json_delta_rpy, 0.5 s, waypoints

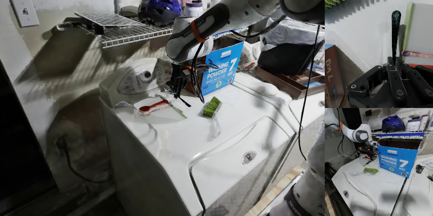R 616 -19 51, 0 0 -100, -5 100 0, 8. Camera 5 511 539, 66 -48 -57, -57 -82 3

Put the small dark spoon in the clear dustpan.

{"arm": {"position": {"x": -25.9, "y": 48.5, "z": 19.8}, "rotation": {"roll": 0.5, "pitch": 0.2, "yaw": 38.9}, "grip": 0.00}}
